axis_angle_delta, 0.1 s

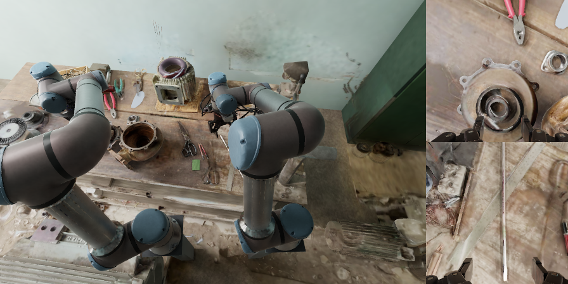R 463 -30 64, -24 -10 -97, -37 93 -1, 76. L 480 604 170, -2 -6 -100, 26 -96 6, 51. Camera -160 26 1009, 52 0 -85, -3 -100 -2

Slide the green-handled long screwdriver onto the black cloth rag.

right position: -0.3 0.0 -0.4; gripper: 6.8
left position: 0.0 0.0 0.0; gripper: 5.0
